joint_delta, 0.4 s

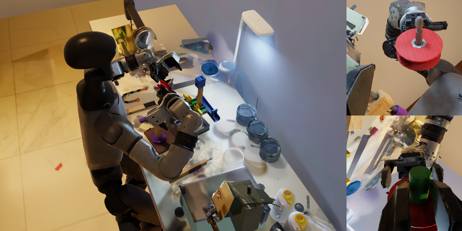R joints -57 -57 18 -15 -7 -64 45, 187 -5 236, -4 89 -44, -53 36 77, 17. L joints -31 49 -2 4 -89 67 -67, 221 73 219, -10 -93 35, -58 34 74, 71. Camera -43 -771 1028, 22 63 -75, 94 -33 0

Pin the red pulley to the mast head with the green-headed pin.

R491496554538534566527483 L665563646491467447533501
